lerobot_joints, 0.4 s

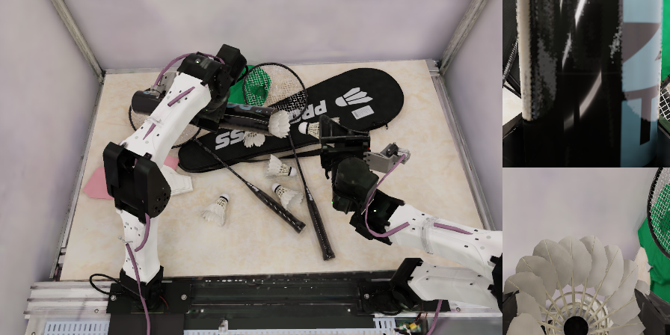R joints 48 64 31 30 54 82, 320 -125 259, 99 -9 -6, -7 -17 -98, 54. L joints -28 116 118 -80 -32 -103, 417 154 197, 40 38 -83, 91 -26 32, 63. Camera -158 20 953, 48 3 -88, 0 -100 -4
{"right_j1.pos": 48.2, "right_j2.pos": 63.9, "right_j3.pos": 31.1, "right_j4.pos": 29.8, "right_j5.pos": 53.8, "right_j6.pos": 82.3, "right_grip.pos": 62, "left_j1.pos": -28.4, "left_j2.pos": 115.8, "left_j3.pos": 118.2, "left_j4.pos": -79.7, "left_j5.pos": -31.9, "left_j6.pos": -103.4, "left_grip.pos": 72}

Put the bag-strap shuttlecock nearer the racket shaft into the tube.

{"right_j1.pos": 49.7, "right_j2.pos": 73.1, "right_j3.pos": 34.3, "right_j4.pos": 36.9, "right_j5.pos": 55.7, "right_j6.pos": 82.4, "right_grip.pos": 56, "left_j1.pos": -28.4, "left_j2.pos": 115.8, "left_j3.pos": 118.2, "left_j4.pos": -79.7, "left_j5.pos": -31.9, "left_j6.pos": -103.4, "left_grip.pos": 26}
